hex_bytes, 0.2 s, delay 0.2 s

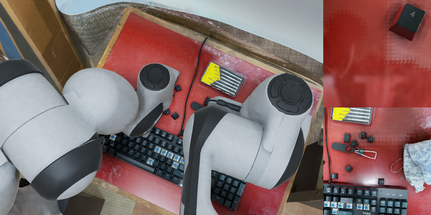R 185 863 165, -2 100 0, 94 2 -34, 78. L -16 1149 286, 0 100 0, 41 0 91, 21. Camera 1166, 0 97 24, 100 0 0

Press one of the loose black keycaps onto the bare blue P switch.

800800800800800800000801808801800800800B47
